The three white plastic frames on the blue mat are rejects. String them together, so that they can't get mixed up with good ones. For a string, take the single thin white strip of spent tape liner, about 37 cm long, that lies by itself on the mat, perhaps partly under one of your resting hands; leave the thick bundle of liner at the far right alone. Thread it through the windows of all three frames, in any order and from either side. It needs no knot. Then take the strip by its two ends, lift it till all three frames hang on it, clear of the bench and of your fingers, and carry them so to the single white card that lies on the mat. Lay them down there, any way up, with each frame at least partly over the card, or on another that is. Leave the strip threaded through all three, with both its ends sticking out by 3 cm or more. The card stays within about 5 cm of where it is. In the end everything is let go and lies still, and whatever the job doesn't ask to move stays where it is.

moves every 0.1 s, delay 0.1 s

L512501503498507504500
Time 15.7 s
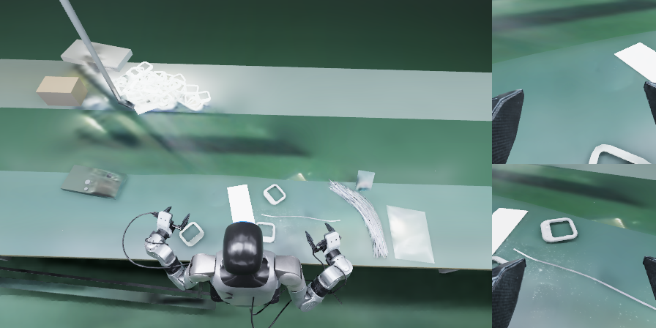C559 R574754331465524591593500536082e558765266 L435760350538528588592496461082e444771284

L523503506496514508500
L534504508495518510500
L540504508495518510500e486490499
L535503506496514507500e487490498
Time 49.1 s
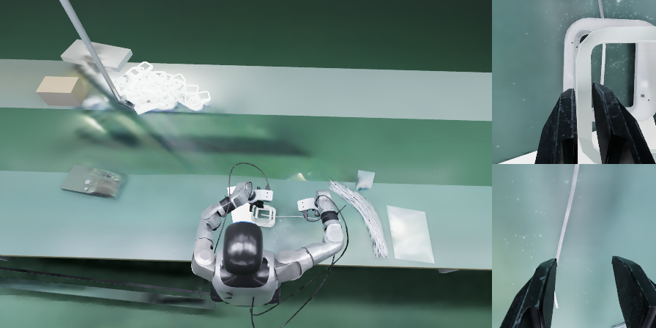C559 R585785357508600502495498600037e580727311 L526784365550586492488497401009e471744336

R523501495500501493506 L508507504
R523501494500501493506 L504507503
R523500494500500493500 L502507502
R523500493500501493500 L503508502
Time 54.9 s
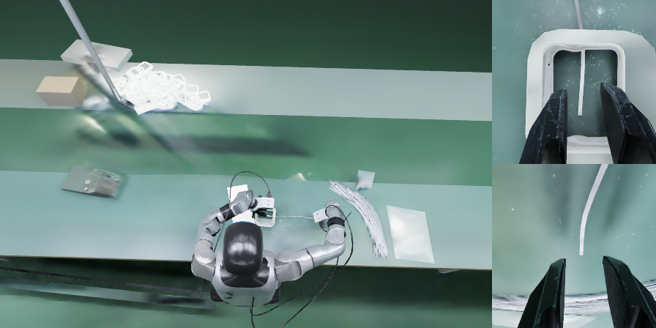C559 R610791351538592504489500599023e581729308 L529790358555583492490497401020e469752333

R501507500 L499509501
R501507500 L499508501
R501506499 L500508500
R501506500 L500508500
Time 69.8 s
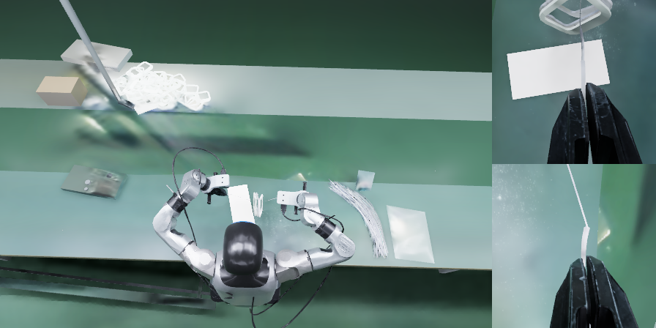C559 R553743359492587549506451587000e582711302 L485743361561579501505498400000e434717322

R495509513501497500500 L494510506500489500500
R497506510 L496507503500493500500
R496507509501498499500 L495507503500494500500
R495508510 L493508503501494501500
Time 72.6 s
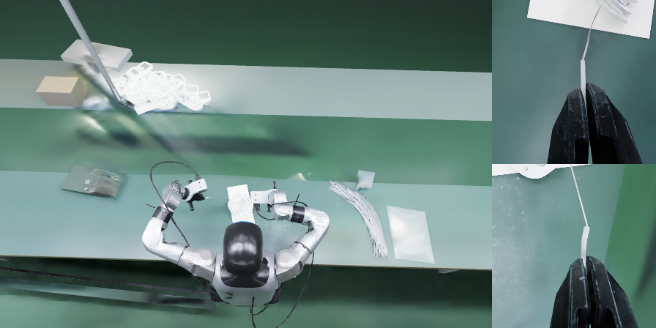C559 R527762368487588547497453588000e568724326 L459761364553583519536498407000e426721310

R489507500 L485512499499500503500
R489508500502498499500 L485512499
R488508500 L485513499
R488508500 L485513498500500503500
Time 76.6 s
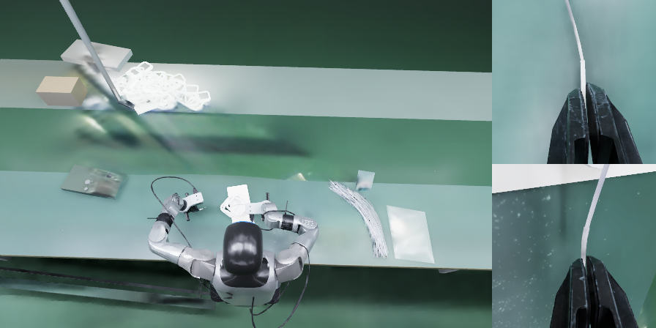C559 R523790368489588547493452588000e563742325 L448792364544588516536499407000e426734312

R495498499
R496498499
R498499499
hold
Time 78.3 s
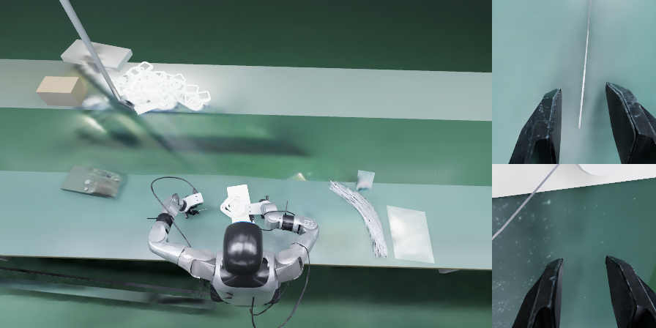C559 R523789368488587548492451587030e564742325 L447792363543589515535499407030e426734312

R511492499 L492489501
R510492498500500501507 L492488501501500500507
R509491497499500501507 L492488500501499500507
R510490497 L492488499
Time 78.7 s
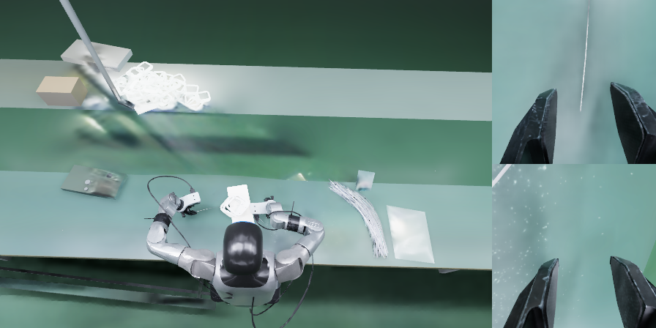C559 R529786368489587549491450586038e569739322 L444789363542589515535499406037e425732310

R511489497 L494488499
R510489497 L495487500
R508491496 L496488500
R507490496499500502507 L495488500500500499507
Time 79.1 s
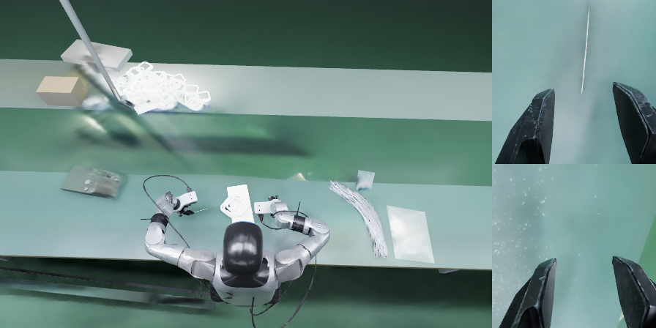C559 R533783367489587548492451587038e572736320 L442786362542589515536499407038e425730309

R507489496499500502507 L494488499500500499507
R508487496 L494487499
R508487496 L493487499
R507489497 L495488499
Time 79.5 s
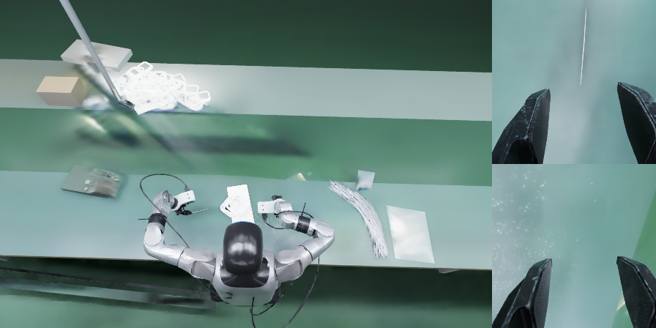C559 R537778366488587548492451587044e575733317 L440782361542589514535498406044e424728308

R503494498 L497492500
R500498498 L498495501
L500497502
L500497502
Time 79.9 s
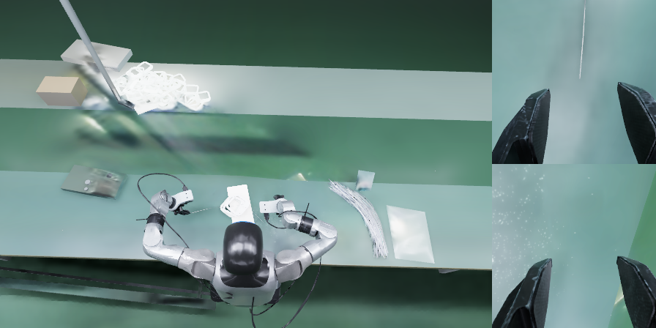C559 R537777365487587548491451587044e576732316 L439780361543589514535498406044e424727308

L500498502
L500498501
hold
hold
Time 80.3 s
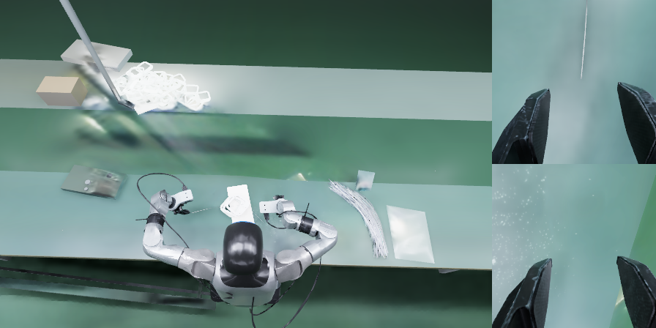C559 R537777365487587548492451587044e576732316 L439780361543589515535499406044e424727308

hold
hold
hold
hold
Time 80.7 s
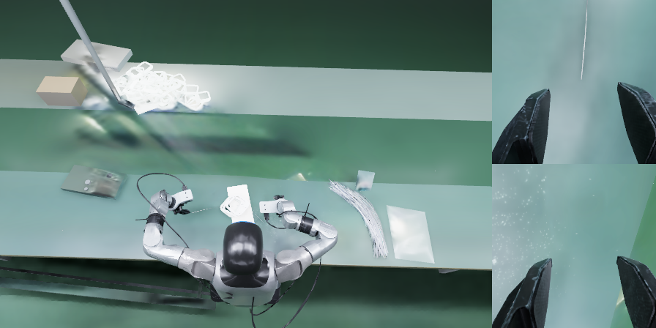C559 R538777365487587548492451587044e577732316 L439780361543589515535499406044e424727308

hold
hold
hold
hold
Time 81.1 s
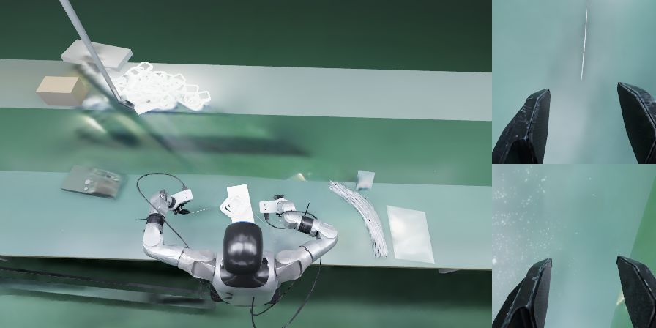C559 R538777365487587548492451587044e577732316 L439780361543589515535499407044e424727308

hold
hold
hold
hold
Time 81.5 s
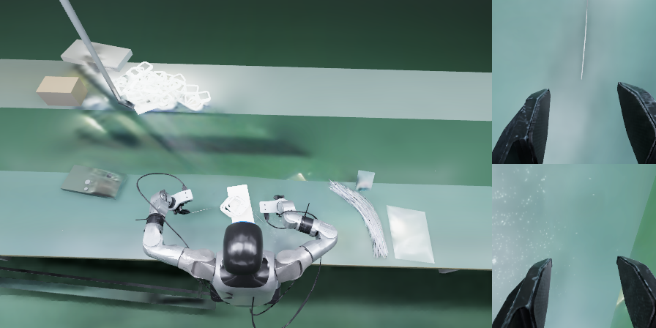C559 R538777365487587548492451587044e577732316 L439780361543589515535499407044e424727308

done
